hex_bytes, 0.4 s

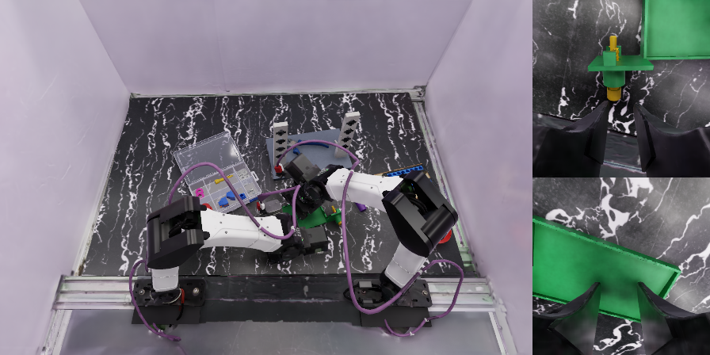R 97 919 429, -21 94 26, 76 -1 65, 41. L 18 904 294, -12 89 43, 94 -3 33, 27. Camera 939, -2 86 51, 100 2 0

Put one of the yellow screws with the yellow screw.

8008008008008008008398018027F37F87FF800B0C
